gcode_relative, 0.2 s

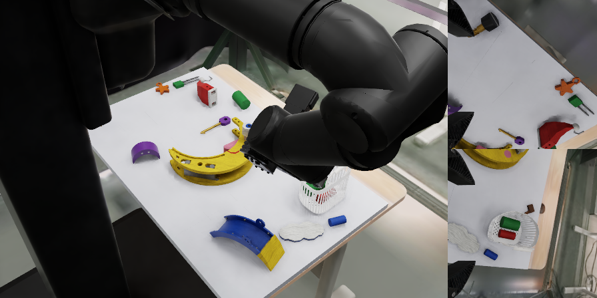R 242 -262 176, 55 15 -82, 26 -97 -1, 108. L 98 341 92, 38 -34 -86, 56 -65 51, 107. Camera -320 -720 898, 45 58 -68, 79 -61 0

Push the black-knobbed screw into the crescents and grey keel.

T2 G91 G1 X-10.1 Y17.2 Z-2.7 A-1.5 B0.1 C4.5 S108.0
